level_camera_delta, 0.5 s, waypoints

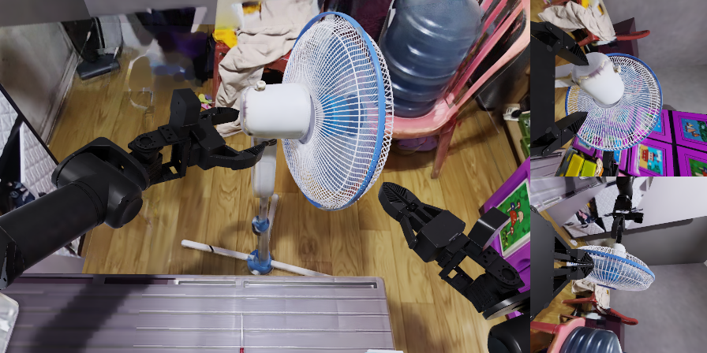R 238 650 404, -61 4 79, 79 7 61, 0. L -6 634 537, 81 27 53, 55 0 -84, 94. Camera 902, 1 83 56, 100 -2 0

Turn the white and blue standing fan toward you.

R515505530502483497500 L500499496500500500500
